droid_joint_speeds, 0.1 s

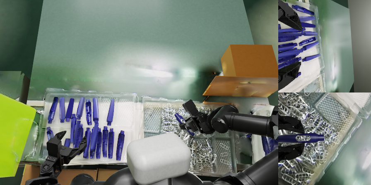R joints 73 -122 -38 -120 -103 24 -24, 368 -217 65, 28 20 -94, 58 -82 0, 31. L joints 56 7 50 -160 29 48 -33, 271 344 229, 80 -21 -57, -25 -97 0, 92. Camera 42 48 1257, 40 -1 -92, 0 -100 1

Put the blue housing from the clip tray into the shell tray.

[0.01, -0.03, -0.02, 0.01, -0.03, -0.01, -0.01, 1.00, 0.00, 0.00, 0.00, 0.00, 0.00, 0.00, 0.00, 0.05]
